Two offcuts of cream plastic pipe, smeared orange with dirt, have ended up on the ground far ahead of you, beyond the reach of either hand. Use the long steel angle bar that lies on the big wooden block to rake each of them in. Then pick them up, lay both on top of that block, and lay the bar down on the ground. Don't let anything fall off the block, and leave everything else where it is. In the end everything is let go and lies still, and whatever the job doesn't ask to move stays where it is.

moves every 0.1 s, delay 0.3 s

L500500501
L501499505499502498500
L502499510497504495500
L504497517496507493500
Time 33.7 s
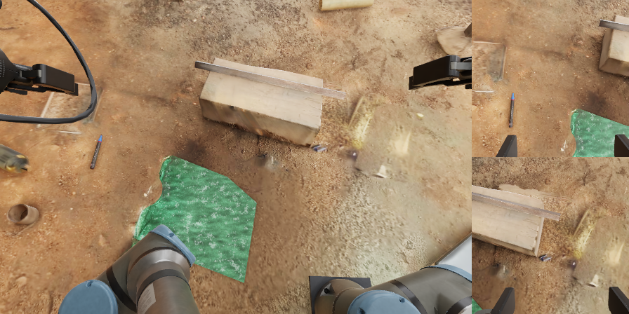C566 R586588326501587548600499500087 L421593328501589546600500497087

L505498522494509491500
L507497528494511488500
L507499534493513486500
L508499539493514484500
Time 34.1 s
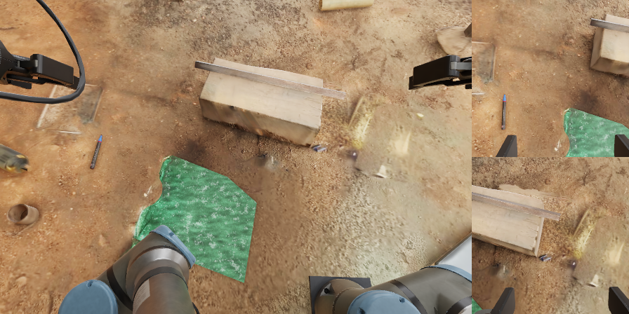C566 R586588326501587548600499500087 L422592332509590542599494492087

L509502543492514482500
L509505547491514480500
L510509552491514479500
L511513556491514478500
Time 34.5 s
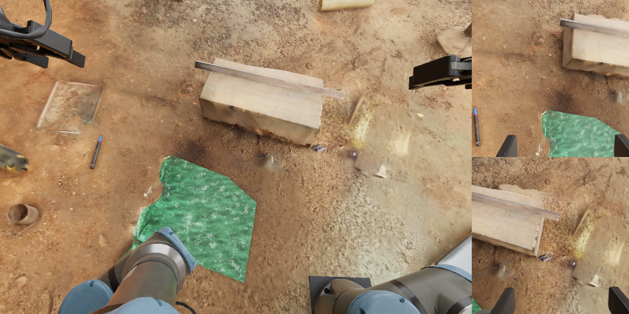C566 R586588326501587548600499500087 L424592344532590531594475477087

L513517559491513477500
L514523561491512476500
L516529562491511476500
L517536563491509476500
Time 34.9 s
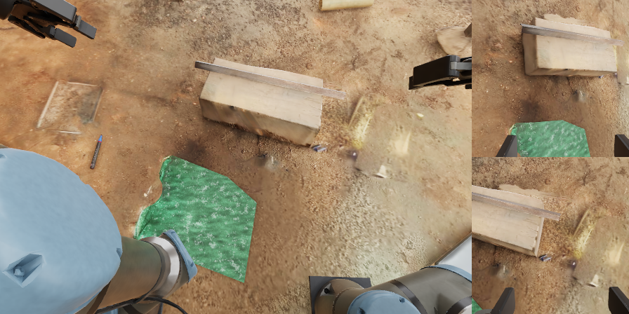C566 R586588326501587548600499500087 L427595360556582515581451467087

L519542562491507476500
L521548560491505477500
L523553557491503478500
L525558553491502480500
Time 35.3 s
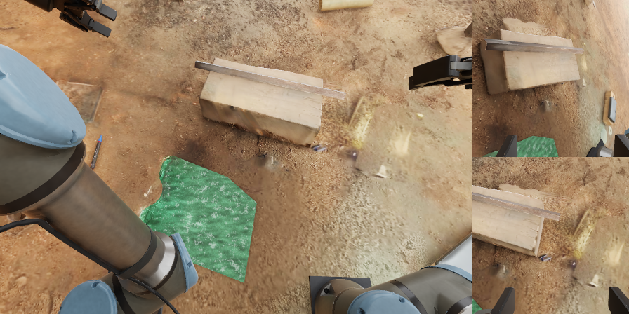C566 R586588326501587548600499500087 L434606386581558495554423465087

L526562549490501481500
L527564543490500483500
L527564537491499485500
L527562531492498487500
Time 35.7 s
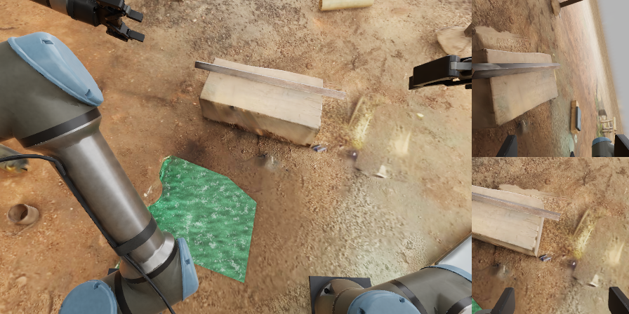C566 R586588326501587548600499500087 L442626406593533487529408474087

L525559525492498488500
L523555519492498490500
L521548514493498492500
L518540510495498495500
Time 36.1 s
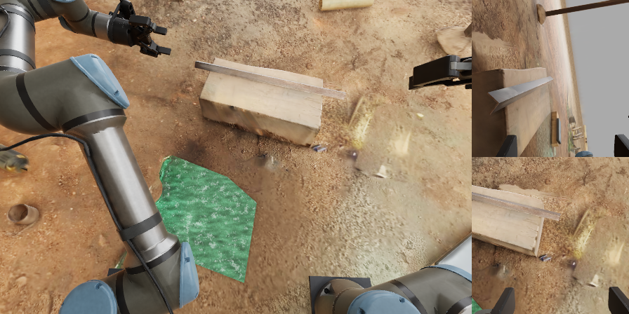C566 R586588326501587548600499500087 L452648419598513485511402485087

L513529507496498496500
L508518504498499498500
L503508502
L501503501
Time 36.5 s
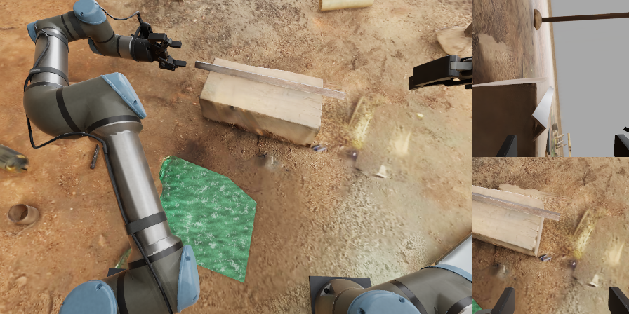C566 R586588326501587548600499500087 L459665424599503487502400493087

hold
hold
hold
hold
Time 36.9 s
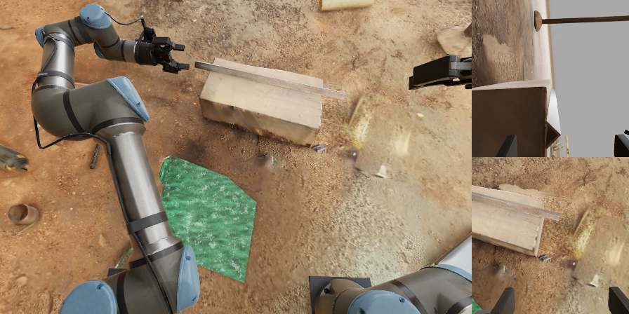C566 R586588326501587548600499500087 L461668425599501488501400494087

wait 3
L505502498500502500460
L509503496501503500460
L513504494501504500460
L513504494501504500473
L513502494501504500488
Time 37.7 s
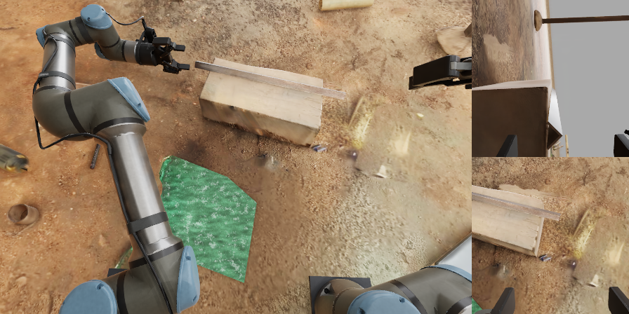C566 R586588326501587548600499500087 L461668425599501488501400494087

L513503495501504500500
L513502495500504499500
L513502495500504500500
L513501495
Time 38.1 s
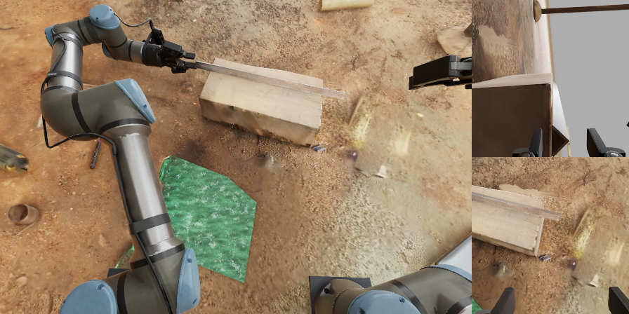C566 R586588326501587548600499500087 L466670423598501482500400493045

L513501496500502500500
L513497497501502500500
L513497497501503500500
L509500497
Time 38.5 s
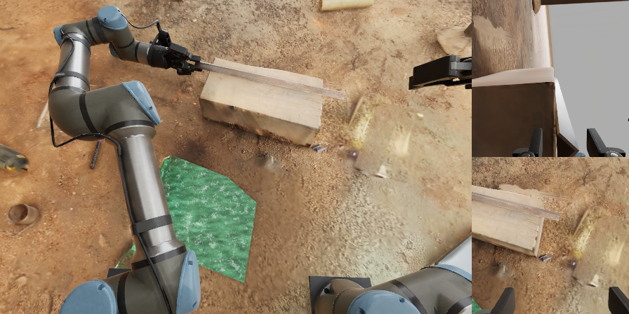C566 R586588326501587548600499500087 L471671421597501478500400493045

L508498497
L508501497
L509499497500501500500
L505497499500501500460
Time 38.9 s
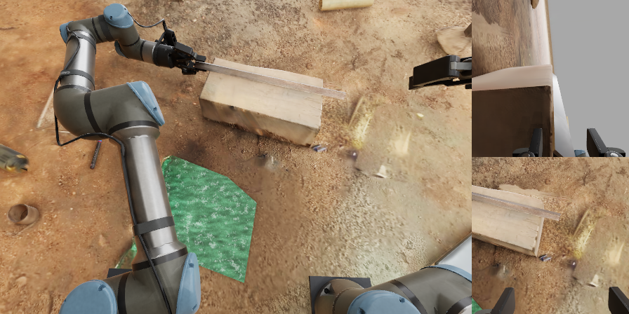C566 R586588326501587548600499500087 L475670420597501475499400492045

L501497500500501500460
L500500500500500500460
L500500500500500500471
L500500500500500500483
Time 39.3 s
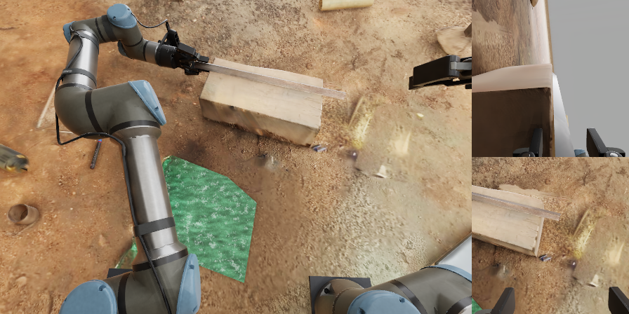C566 R586588326501587548600499500087 L478670419597501474499400493037

L500499500500500500483
L500500500500500500483
hold
hold
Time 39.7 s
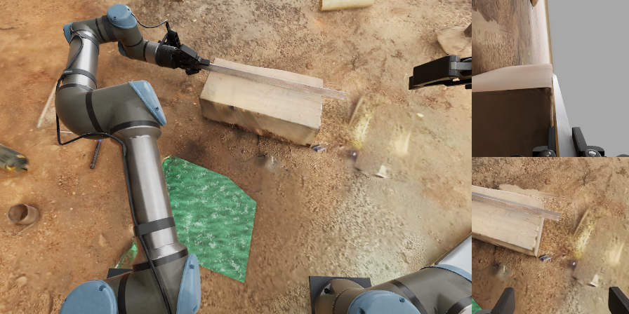C566 R586588326501587548600499500087 L478670419597501474499400493017

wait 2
L500494500
L500488500
L500483500
L500483500
